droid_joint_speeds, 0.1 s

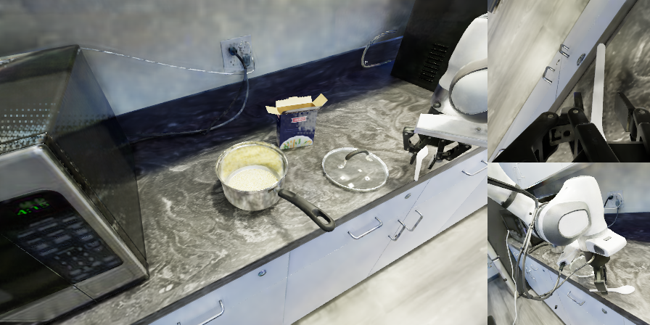R joints -15 19 0 -126 -5 147 47, 539 -147 22, 0 -3 -100, 86 51 -1, 38. Camera 326 453 483, 68 -29 -67, -46 -89 -8

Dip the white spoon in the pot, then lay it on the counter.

[0.01, 0.00, -0.01, 0.01, -0.01, -0.01, 0.02, 0.56]
